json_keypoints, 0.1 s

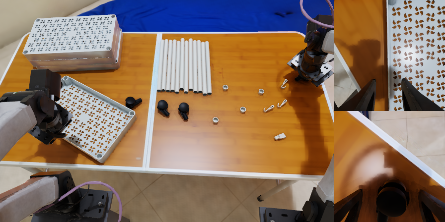R 496 -402 22, 27 -30 -92, -76 -65 -1, 72. L 185 396 88, 17 37 -91, 91 -42 0, 32. Camera -73 2 704, 49 9 -87, 10 -99 -5
{"right": {"points": [464.1, -365.9, 132.2, 531.0, -372.0, 22.6, 461.1, -431.9, 22.0]}, "left": {"points": [164.6, 351.5, 198.0, 208.7, 384.9, 88.5, 161.9, 406.8, 88.5]}}

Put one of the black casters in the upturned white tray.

{"right": {"points": [464.1, -365.8, 132.1, 529.4, -373.4, 22.5, 462.5, -430.6, 21.9]}, "left": {"points": [164.7, 351.6, 198.1, 208.7, 385.0, 88.5, 161.9, 406.9, 88.6]}}
